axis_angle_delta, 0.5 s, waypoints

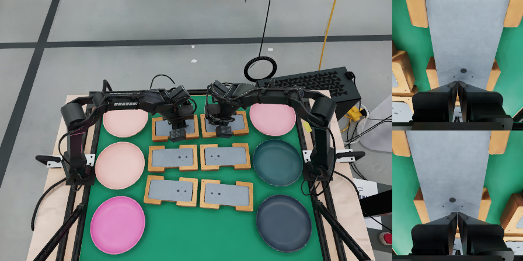R 200 -72 45, -2 38 -93, -100 -6 0, 0. L 191 56 46, 2 -38 -92, 100 8 -1, 0. Camera -274 -6 989, 42 1 -91, -1 -100 -2

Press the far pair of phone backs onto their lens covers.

right position: 0.8 0.1 -0.2; rotation: 0.67 0.03 0.75 0.7
left position: 0.7 -0.1 -0.3; rotation: -0.53 -0.47 0.71 0.4
